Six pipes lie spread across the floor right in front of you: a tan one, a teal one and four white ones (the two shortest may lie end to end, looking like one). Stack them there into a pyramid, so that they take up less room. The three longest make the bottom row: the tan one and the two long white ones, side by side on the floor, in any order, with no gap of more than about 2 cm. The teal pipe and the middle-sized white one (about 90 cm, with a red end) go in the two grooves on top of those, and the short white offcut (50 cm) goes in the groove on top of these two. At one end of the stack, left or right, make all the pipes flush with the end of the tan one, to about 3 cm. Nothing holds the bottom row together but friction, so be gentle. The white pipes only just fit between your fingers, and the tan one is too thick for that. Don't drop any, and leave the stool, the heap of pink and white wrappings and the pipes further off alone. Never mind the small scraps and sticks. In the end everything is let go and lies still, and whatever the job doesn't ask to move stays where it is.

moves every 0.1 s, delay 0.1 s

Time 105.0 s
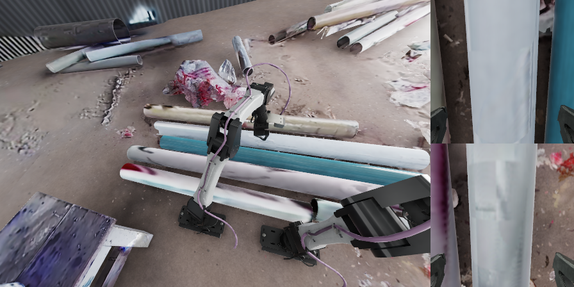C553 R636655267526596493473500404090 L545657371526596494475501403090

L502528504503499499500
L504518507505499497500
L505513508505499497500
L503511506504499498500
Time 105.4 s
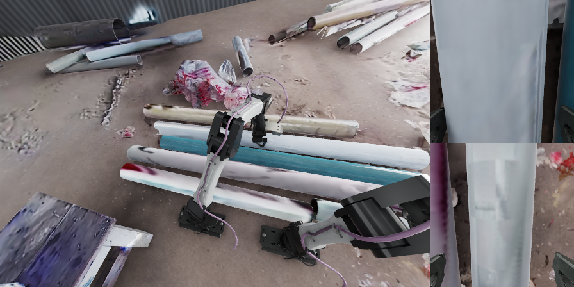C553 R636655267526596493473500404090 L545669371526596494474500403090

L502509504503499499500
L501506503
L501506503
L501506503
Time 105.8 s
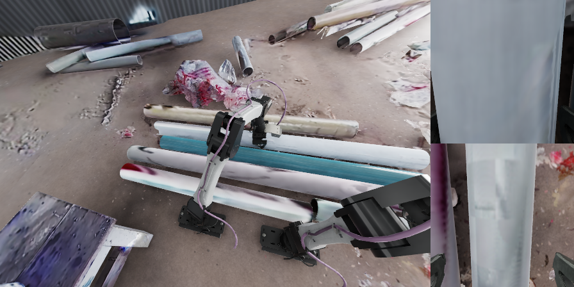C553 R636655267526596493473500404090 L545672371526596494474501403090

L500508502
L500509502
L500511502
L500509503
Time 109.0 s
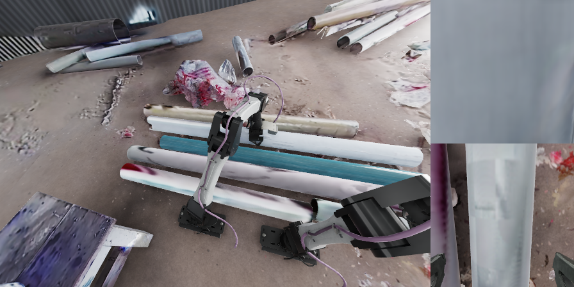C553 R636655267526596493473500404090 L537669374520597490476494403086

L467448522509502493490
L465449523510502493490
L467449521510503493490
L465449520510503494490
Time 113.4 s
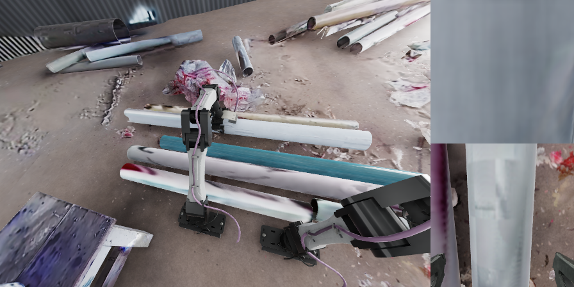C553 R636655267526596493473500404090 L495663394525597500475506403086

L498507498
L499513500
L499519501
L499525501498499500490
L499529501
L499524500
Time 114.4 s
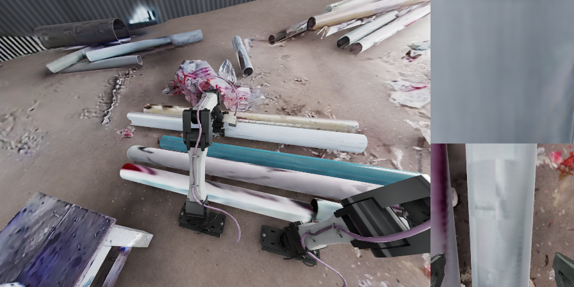C553 R636655267526596493473500404090 L495671395525597499475506403086

L499513499
L499514498
L499515498
L499516497
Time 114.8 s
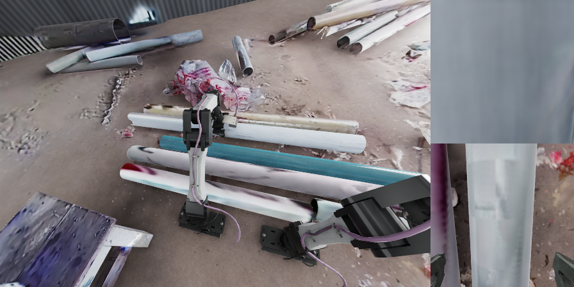C553 R636655267526596493473500404090 L495673395525597500475506403086

L499513498
L500511498
L500509498
L500509498
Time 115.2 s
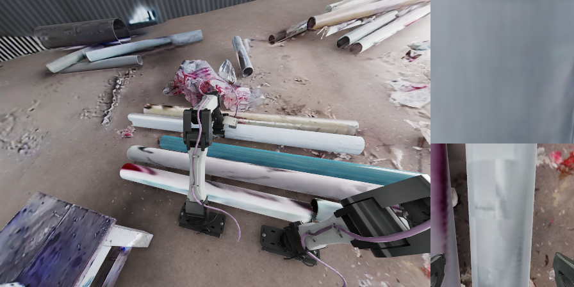C553 R636655267526596493473500404090 L495674395525597500475506403086

L500509498
L500509498
L500509498
L500508499
L500507499
L500507499
L500507499
L500507499
L500507499
L500507499
L500507499
L500506499
L500506499
L500506499
L500506499
L500506499
L500506499
L500506499
L500506499
L500506499
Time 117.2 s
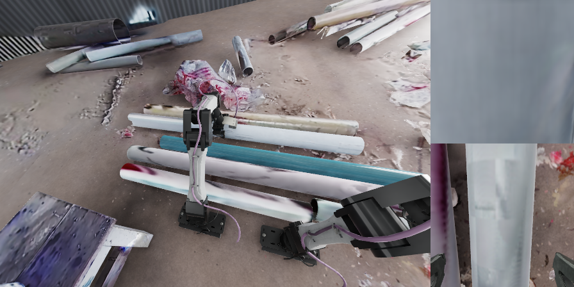C553 R636655267526596493473500404090 L495674395526597499475506403086

L500502499
L500499500500500500490
L500500500500500500514
L499500500500499500505
hold
L497501501502502504500
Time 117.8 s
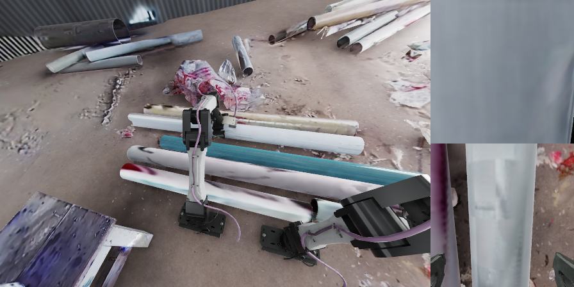C553 R636655267526596493473500404090 L496674395531595498479505402089

L496502501503504507500
L494502501503504508500
L492498501503504508500
L492494501503504508500
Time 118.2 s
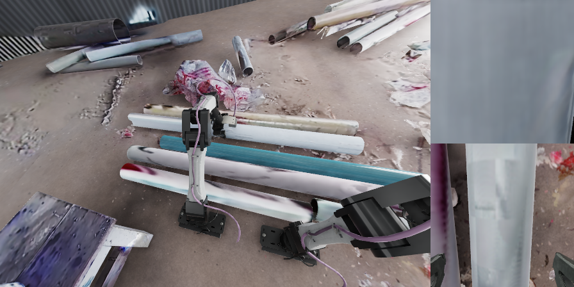C553 R636655267526596493473500404090 L496674395532595498480505402089

L492488500503503507500
L493482500503503507500
L492472499502502507500
L492462498502502507500
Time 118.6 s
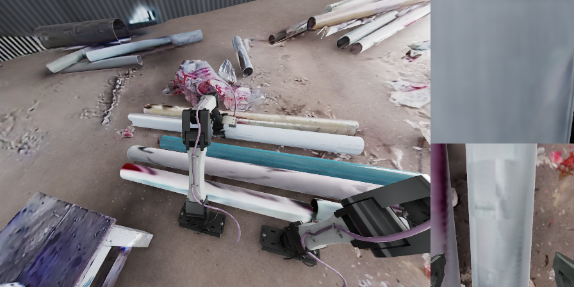C553 R636655267526596493473500404090 L496673395531595498479505402089

L490447494502503505500
L488437490501504503500
L499445479500504503500
L512458466498503503500
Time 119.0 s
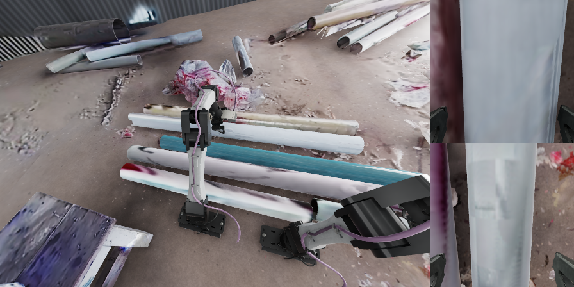C553 R636655267526596493473500404090 L496660398532595503477511403090

L518473452494502504500
L526478450495502504500
L530478456498501504500
L528479460499499504500
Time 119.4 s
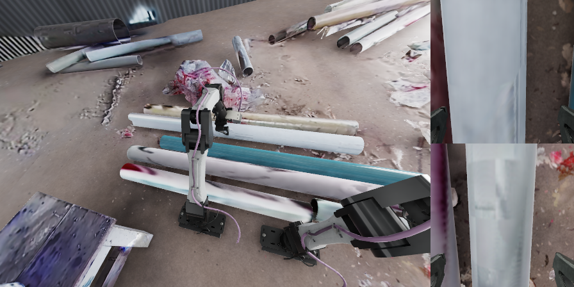C553 R636655267526596493473500404090 L505659385531595496473504404090

L525479463500498504500
L524481464500497504500
L523481464500497504500
L523482464500497505500
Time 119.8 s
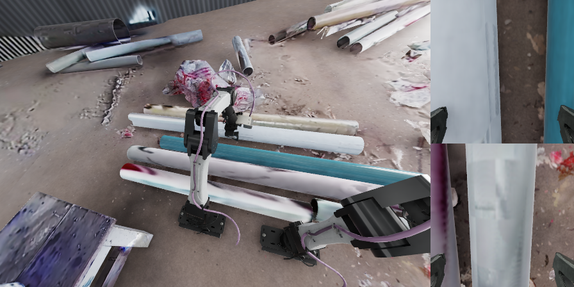C553 R636655267526596493473500404090 L515659376531595494472503404090

L523482464500498505500
L522483464500497505500
L521483464501497505500
L520483464501497505500
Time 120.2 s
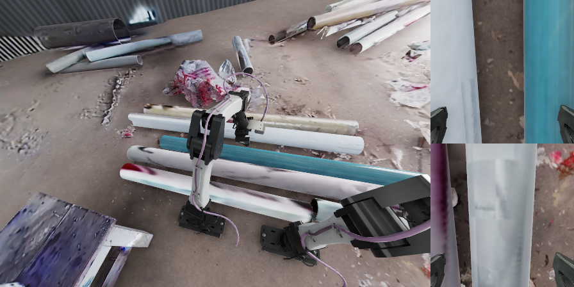C553 R636655267526596493473500404090 L528659365531595491471500404090

L520483465501497505500
L518483468501497505500
L514485471501496506500
L509485475502496506500
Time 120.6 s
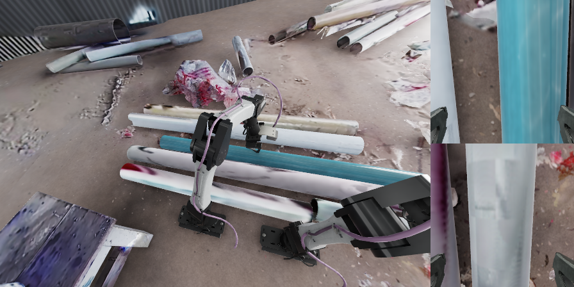C553 R636655267526596493473500404090 L537658356530595489471498404090

L504485479502496506500
L499484484503497505500
L496483487503497505500
L495483488503498505500
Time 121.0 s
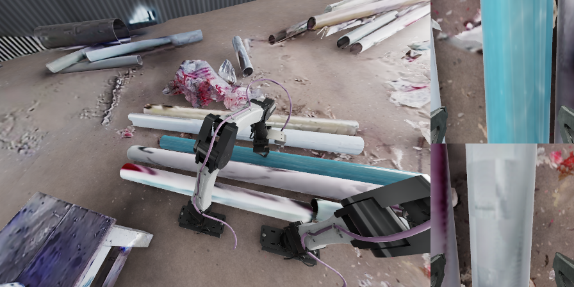C553 R636655267526596493473500404090 L543659350529595487472496404090

L495483489504498505500
L494483489504499505500
L494484490504499505500
L493484490504499505500
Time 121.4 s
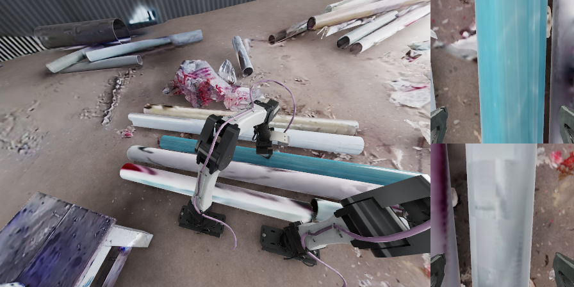C553 R636655267526596493473500404090 L546659348529595487473495404090

L493484490504499505500
L491484492504499505500
L489484494504499505500
L487484496504498505500
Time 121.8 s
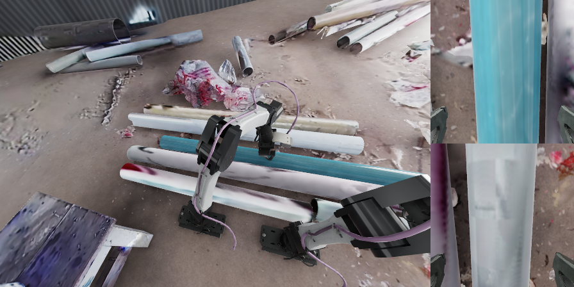C553 R636655267526596493473500404090 L548659346529595487473495404090

L487484496504499505500
L487484496504499505500
L487484496504499504500
L488485496503499504500
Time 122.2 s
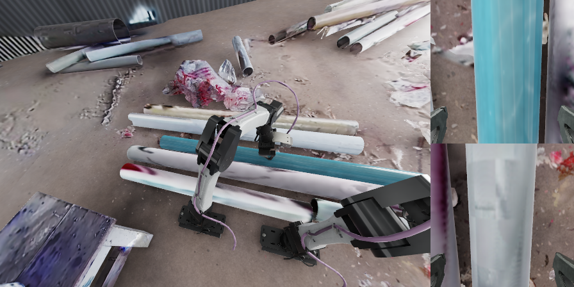C553 R636655267526596493473500404090 L547657346528595489474497404090

L490490496502500503500
L494498497500500503500
L497503498
L499503499
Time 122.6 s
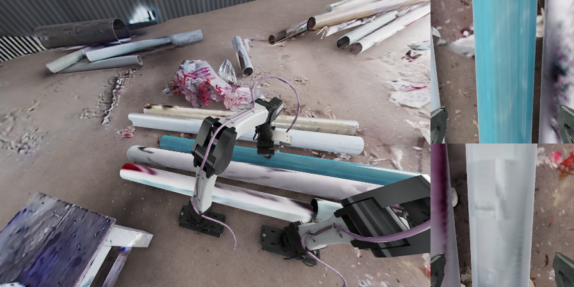C553 R636655267526596493473500404090 L545654345526596492474499403090

L500503500
L501503501
L501503501
L501502501
L501502501
L501502501
L501502501
L501502501
L501502501
L501502501
L501502500
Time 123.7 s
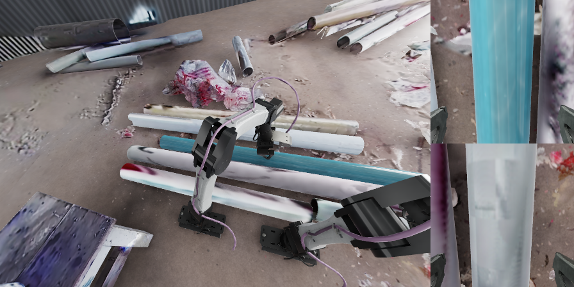C553 R636655267526596493473500404090 L544654345525596491474498403090

hold
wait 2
L501510501
L501521502
L501532502
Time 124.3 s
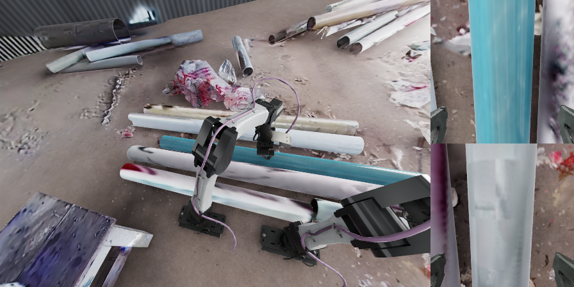C553 R636655267526596493473500404090 L545656345525596491474498403090

L501537502
L502529503
L504522504
L504517504502500498500
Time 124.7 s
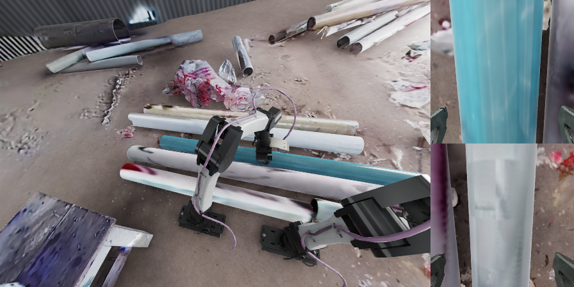C553 R636655267526596493473500404090 L544667344524597489474496404090

L503517503
L501515501
L501513500
L501511500
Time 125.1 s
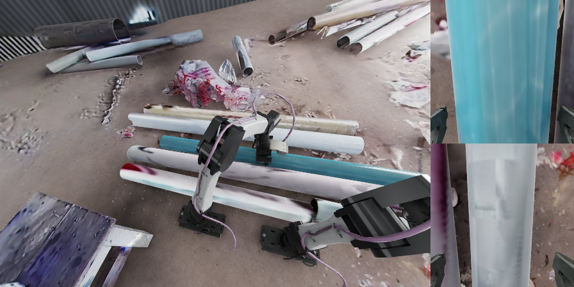C553 R636655267526596493473500404090 L545671345525596490474497404090

L500511501
L499512500
L499513499
L500511499
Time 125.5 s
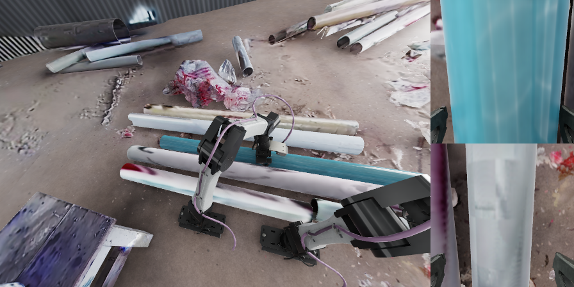C553 R636655267526596493473500404090 L545673345525596490474497403090

L500508499
L500505500
L499503499
L499503499
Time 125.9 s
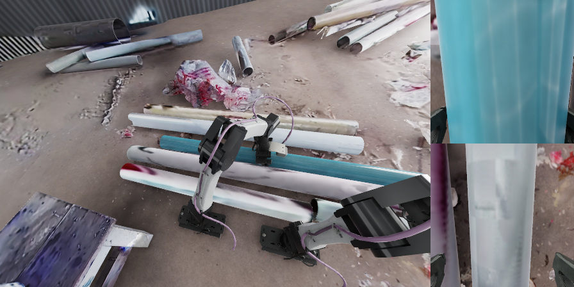C553 R636655267526596493473500404090 L545674345525596491474497403090

L499503499
L499503499
L499502499
L499502499
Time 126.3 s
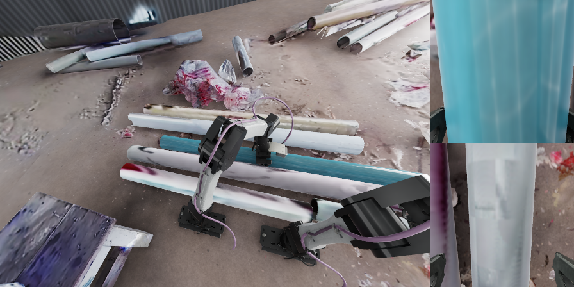C553 R636655267526596493473500404090 L545675345525596490474497403090

hold
hold
hold
hold
L500500500500501500473
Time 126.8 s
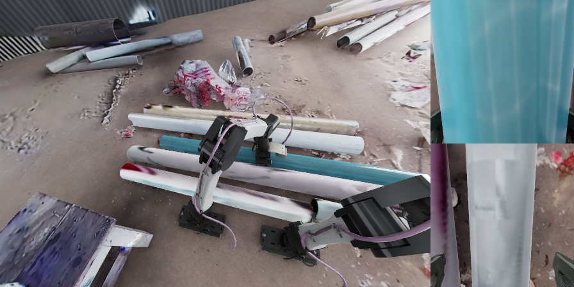C553 R636655267526596493473500404090 L545675345525596490474497404090

L500500500500501500473
L500500500501500500486
L500500501501500500487
L500500501501500500487
hold
L499491502
L499482503
L497468507
L496454511
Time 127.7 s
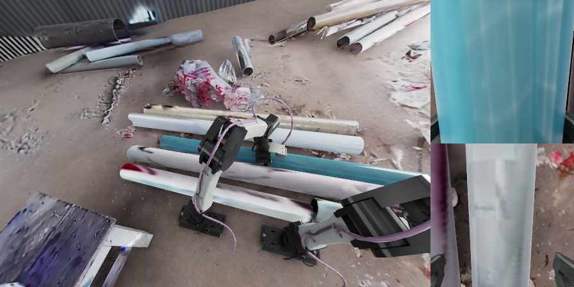C553 R636655267526596493473500404090 L544675344524596489474496404077

L492440521503500499490
L489429530505500497490
L486426538507500495490
L484425540507500494490
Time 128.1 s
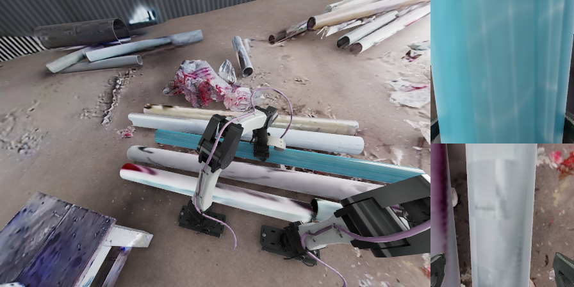C553 R636655267526596493473500404090 L541665349521597488475494403077

L481433541507501495490
L478440541508502495490
L476452538508503496490
L476460536509503496490
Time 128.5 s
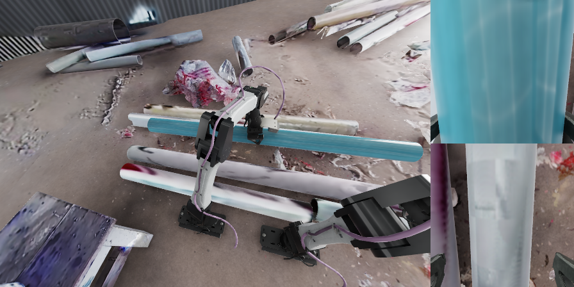C553 R636655267526596493473500404090 L534651366524597495477500403077

L480464532510503496490
L483467534512503495490
L484468537514503494490
L486468538515503494490
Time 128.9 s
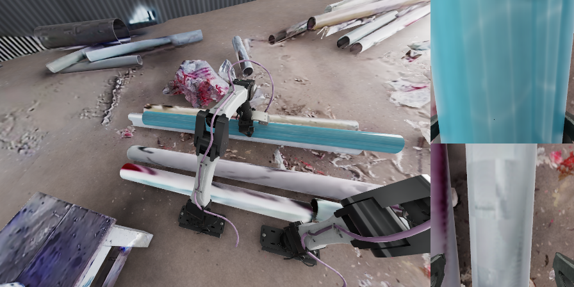C553 R636655267526596493473500404090 L527650375523597496477502403077

L485468542516503494490
L485467546517502493490
L485467545517502494490
L484468542517501494490
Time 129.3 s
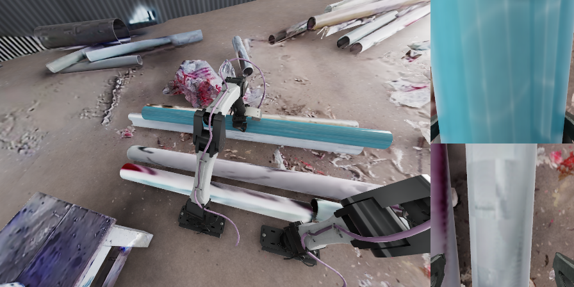C553 R636655267526596493473500404090 L520651386526597502475509404077

L486468537516500495490
L489468533516500495490
L493466530516500495490
L496465527515501496490
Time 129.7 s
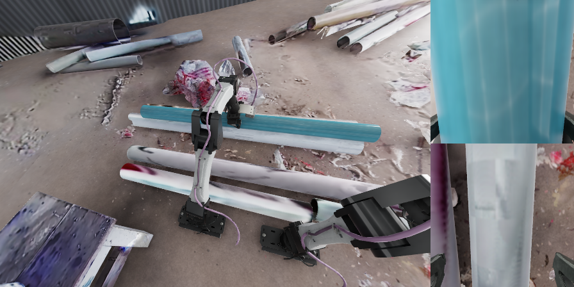C553 R636655267526596493473500404090 L515653392527596505476512404077

L497466525515501496490
L497467524515501496490
L496469521514500496490
L496469521513500496490
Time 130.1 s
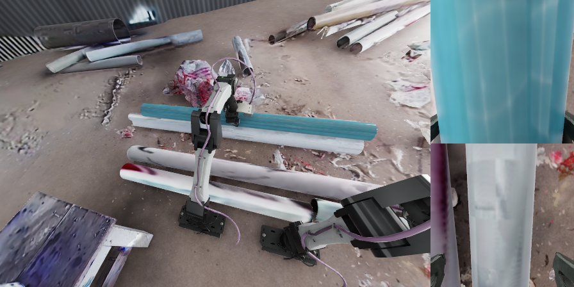C553 R636655267526596493473500404090 L514653395528596508475515404077

L496471521513500496490
L497472520513500496490
L499470519513501496490
L499470519513501496490
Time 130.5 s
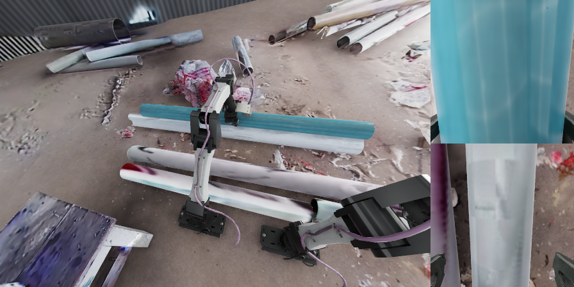C553 R636655267526596493473500404090 L513653397528596508476516404077

L499470518513500496490
L500469517513500496490
L501469515512500497490
L502469513511500497490
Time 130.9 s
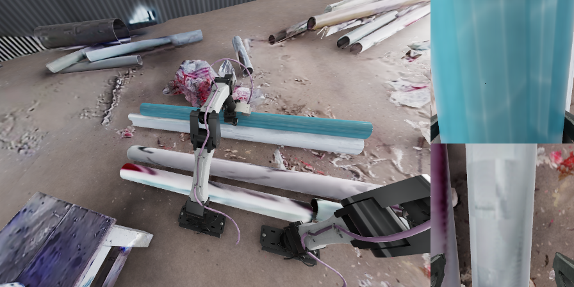C553 R636655267526596493473500404090 L512654398529595511476518405077

L502470509509500497490
L503471507508500497490
L503473506507500497490
L502477504506500497490
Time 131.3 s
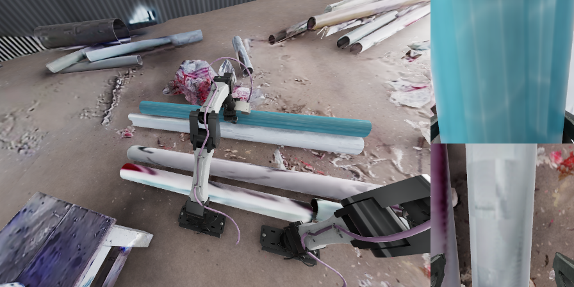C553 R636655267526596493473500404090 L512652401529595514476522406077

L502481502505500498490
L502488500503500498490
L502496500
L501504500
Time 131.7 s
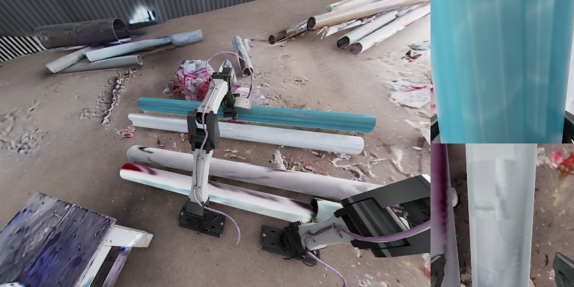C553 R636655267526596493473500404090 L512645401531593520476528407077

L501509500
L501509499
L501509499
L501509499
L501508499
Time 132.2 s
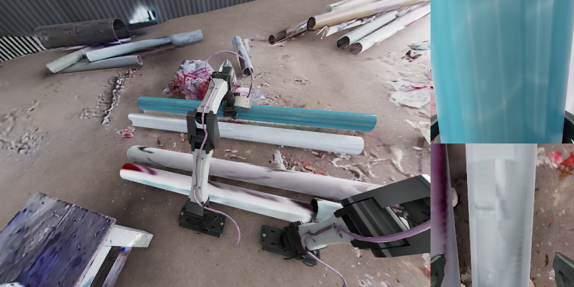C553 R636655267526596493473500404090 L512645402531593521476529407077

L501506499
L501506500
L501506500
L500505500
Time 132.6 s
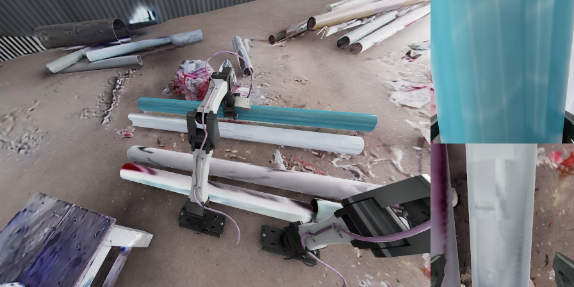C553 R636655267526596493473500404090 L513645401532593520476529407077

L500505500
L500512501497500501490
L500518502496500501490
L500524502494500501490
L500526503494500501490
L500518502496500501490
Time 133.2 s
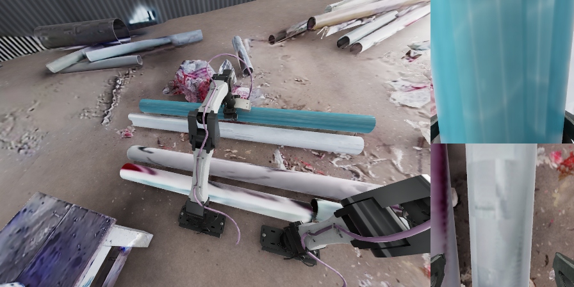C553 R636655267526596493473500404090 L513649402531593517476525406077

L500512501497500500490
L501507501
L501508501498500500490
L501508500
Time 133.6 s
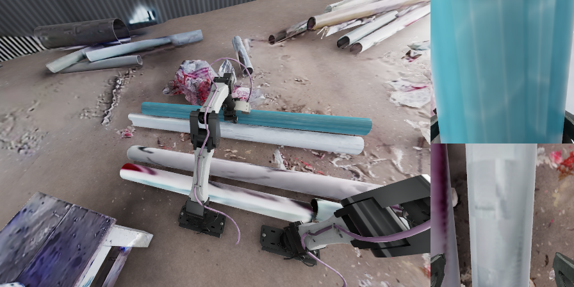C553 R636655267526596493473500404090 L513653402531594515476523406077

L500511499496500501490
L500513498496500501490
L500514498496500501490
L500512497496500501490
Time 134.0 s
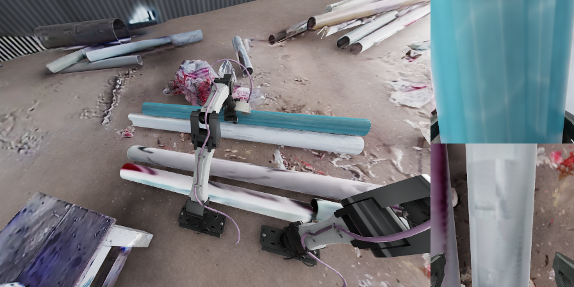C553 R636655267526596493473500404090 L513655403531594514476522406077

L500511497496500501490
L500510497496500501490
L500510497496500501490
L500510497496500501490
L500509497496500501490
L500509497497500501490
L500509497497500501490
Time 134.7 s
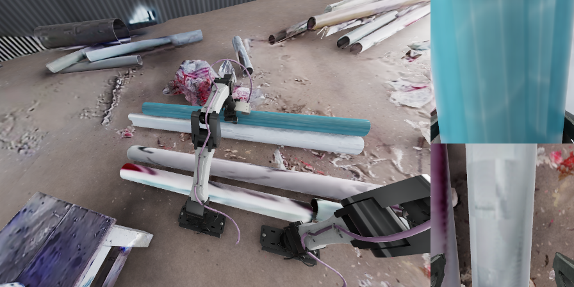C553 R636655267526596493473500404090 L513655403530594514476522405077

L500509497
L499509497
L500509497
L500509497
L500509497
L499509497
L499508498
L499508498
L500508498
L500508498
L499508498
L499508498
L499508498
L499507498
L499507498
L499507498
L499507498
L499504499499500500490
L500500500
L500501499500500500514
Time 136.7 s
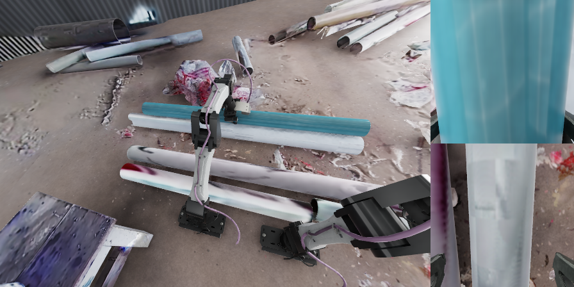C553 R636655267526596493473500404090 L513655403530594513476521405077

L500501499500500500514
L500500500501500500511
L497493500
L496493500502499502500
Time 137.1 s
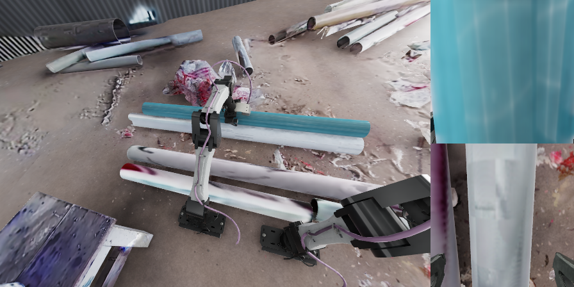C553 R636655267526596493473500404090 L514657403532594512476520405089

L495493500502499503500
L495489499502499503500
L494486498502499503500
L494480497502499503500
L494474496502499503500
L493464494505499502500
L492456492508499501500
L488443484509500499500
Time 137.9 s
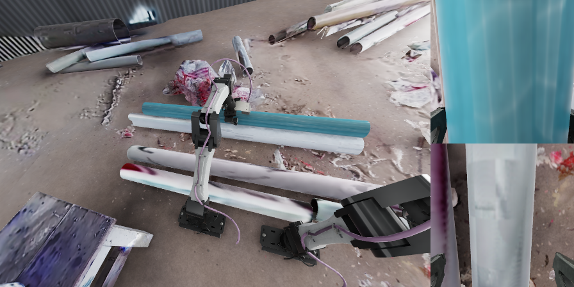C553 R636655267526596493473500404090 L513656402532594511476520405089

L485423481514500498500
L488427487514500498500
L493444475509500499500
L497468466503501501500
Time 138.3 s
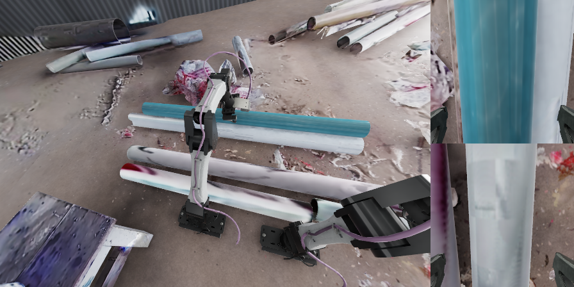C553 R636655267526596493473500404090 L512640397535592520477529407089

L500486455497501502500
L501483468
L506478468502500501500
L507476465502500501500
